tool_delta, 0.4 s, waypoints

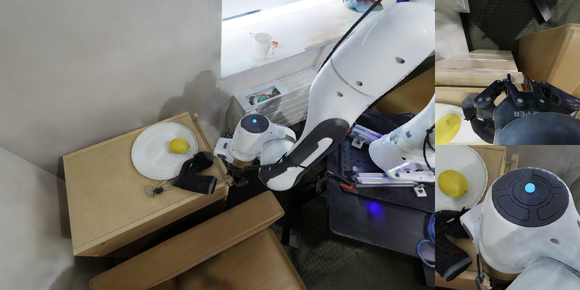R 61 753 281, -10 99 -6, 44 -1 -90, 40. Camera 736, 1 87 49, 100 -1 0

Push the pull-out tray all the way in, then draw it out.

R472499509501502501460
